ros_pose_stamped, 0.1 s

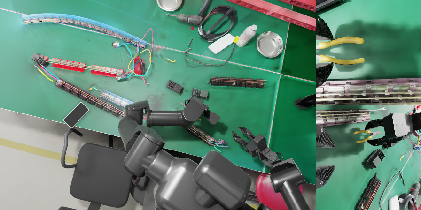R 321 -120 178, 25 68 -69, 94 -34 0, 30. L 310 120 49, 0 -5 -100, -100 7 0, 40. Camera 77 220 1512, 10 6 -99, 54 -84 1
right_pose: {position: {x: 0.3215, y: -0.1204, z: 0.1777}, orientation: {x: -0.753, y: -0.526, z: -0.325, w: 0.226}}
right_gripper: {position: 0.0303}
left_pose: {position: {x: 0.3096, y: 0.1197, z: 0.0492}, orientation: {x: 0.683, y: -0.730, z: 0.017, w: 0.018}}
left_gripper: {position: 0.0401}

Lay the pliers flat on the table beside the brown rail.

right_pose: {position: {x: 0.2983, y: -0.0903, z: 0.1689}, orientation: {x: -0.742, y: -0.531, z: -0.330, w: 0.241}}
right_gripper: {position: 0.0300}
left_pose: {position: {x: 0.3007, y: 0.1518, z: 0.0521}, orientation: {x: 0.695, y: -0.718, z: 0.017, w: 0.018}}
left_gripper: {position: 0.0000}
